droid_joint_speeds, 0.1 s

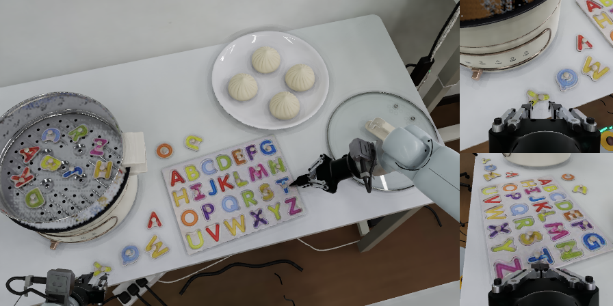R joints -30 36 -28 71 27 4 -52, 462 -221 14, 18 69 -70, 97 -24 1, 0. L joints 155 22 -68 -117 -92 5 -30, 363 266 37, 44 -16 -88, -35 -94 0, 25. Camera 118 33 1071, 40 -11 -91, -26 -96 0

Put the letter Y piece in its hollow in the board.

[0.00, 0.01, 0.00, -0.02, 0.00, 0.01, 0.00, 1.00, 0.06, 0.17, -0.06, 0.13, -0.10, -0.05, 0.00, 0.70]
